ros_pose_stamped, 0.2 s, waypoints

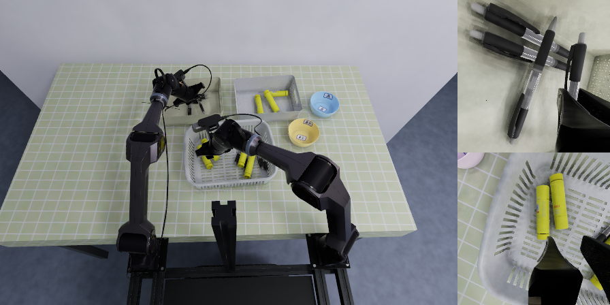R 303 79 108, 26 21 -94, 43 -90 -8, 34. L 590 161 42, 37 -37 -85, 28 -83 48, 12. Camera -138 14 894, 48 2 -87, 0 -100 -2
right_pose: {position: {x: 0.3033, y: 0.0792, z: 0.1080}, orientation: {x: -0.963, y: -0.210, z: -0.154, w: 0.074}}
right_gripper: {position: 0.0342}
left_pose: {position: {x: 0.5903, y: 0.1611, z: 0.0424}, orientation: {x: 0.945, y: 0.183, z: 0.152, w: 0.227}}
left_gripper: {position: 0.0121}

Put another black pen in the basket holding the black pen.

right_pose: {position: {x: 0.2952, y: 0.0911, z: 0.0928}, orientation: {x: -0.963, y: -0.209, z: -0.155, w: 0.077}}
right_gripper: {position: 0.0352}
left_pose: {position: {x: 0.5933, y: 0.1630, z: 0.0315}, orientation: {x: 0.943, y: 0.186, z: 0.154, w: 0.231}}
left_gripper: {position: 0.0000}
